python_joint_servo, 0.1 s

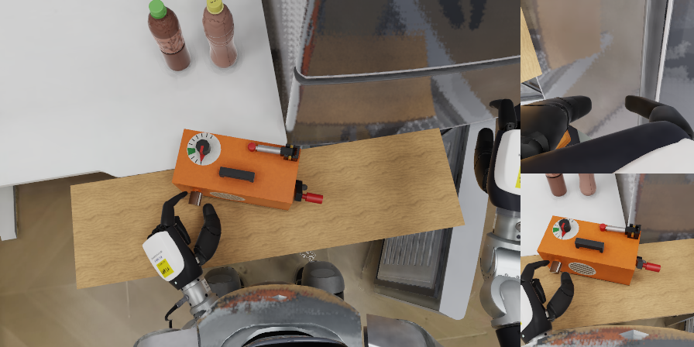R joints 60 -71 -34 -28 -20 17 -34, 318 -361 281, 80 -5 -60, 60 1 80, 38, tips -19 96 190, -19 148 198, -18 100 111, -38 101 108, -57 106 101. L joints 30 29 -49 -3 14 4 85, 237 149 81, 89 -38 -24, 45 82 36, 41, tips 10 94 193, 12 151 198, 12 102 112, 31 108 109, 50 113 101. Camera 117 22 891, 21 -1 -98, -5 -100 0
right.servo_j([1.047, -1.235, -0.599, -0.485, -0.344, 0.295, -0.597])
right.gripper.move(0.038)
right.move_thumb(-0.019, 0.096, 0.190)
right.move_index(-0.019, 0.148, 0.198)
right.move_middle(-0.018, 0.100, 0.111)
right.move_ring(-0.038, 0.101, 0.108)
right.move_little(-0.057, 0.106, 0.101)
left.servo_j([0.515, 0.499, -0.857, -0.060, 0.237, 0.067, 1.479])
left.gripper.move(0.041)
left.move_thumb(0.010, 0.094, 0.193)
left.move_index(0.012, 0.151, 0.198)
left.move_middle(0.012, 0.102, 0.112)
left.move_ring(0.031, 0.108, 0.109)
left.move_little(0.050, 0.113, 0.101)

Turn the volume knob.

right.gripper.move(0.045)
right.move_ring(-0.038, 0.101, 0.107)
left.servo_j([0.598, 0.545, -0.832, -0.194, 0.271, 0.113, 1.456])
left.gripper.move(0.048)
left.move_little(0.049, 0.113, 0.101)
